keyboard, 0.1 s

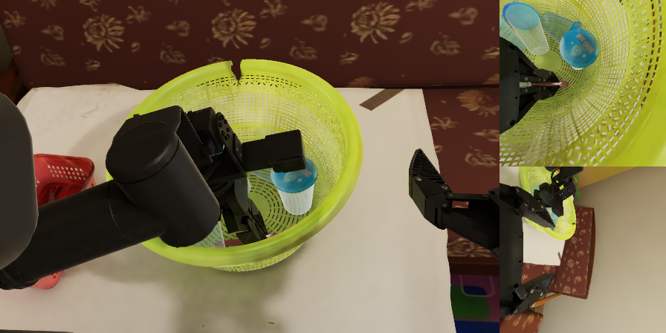R 176 413 351, -16 28 95, 99 -1 17, 108. L -68 674 408, 25 97 1, 2 1 -100, 7. Camera 698, -9 77 63, 99 12 0

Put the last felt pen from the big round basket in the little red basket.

L> d7 r4 w1 x7
